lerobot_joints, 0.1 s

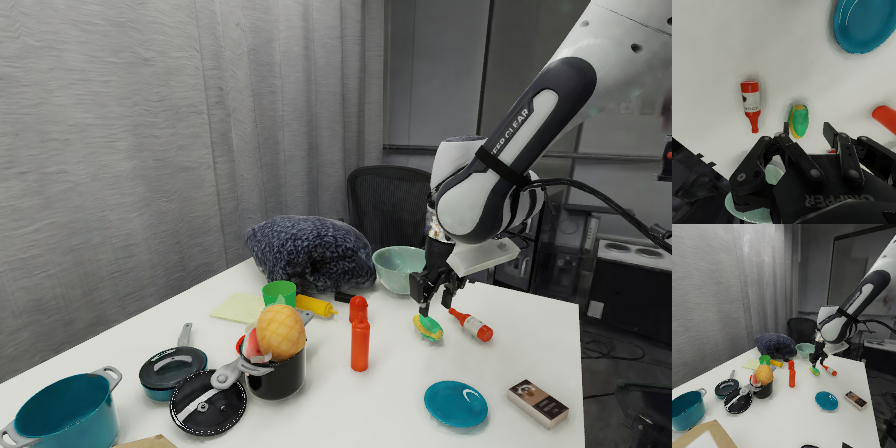R joints -14 25 -6 -125 2 157 9, 552 -209 83, 9 -8 -99, 49 87 -2, 57. Camera 368 447 487, 51 -80 -32, -84 -54 -1
{"j1.pos": -14.3, "j2.pos": 25.1, "j3.pos": -5.7, "j4.pos": -124.7, "j5.pos": 1.6, "j6.pos": 156.6, "j7.pos": 9.4, "grip.pos": 65}

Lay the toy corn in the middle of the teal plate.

{"j1.pos": -14.7, "j2.pos": 27.8, "j3.pos": -5.5, "j4.pos": -123.2, "j5.pos": 1.5, "j6.pos": 158.1, "j7.pos": 8.5, "grip.pos": 65}
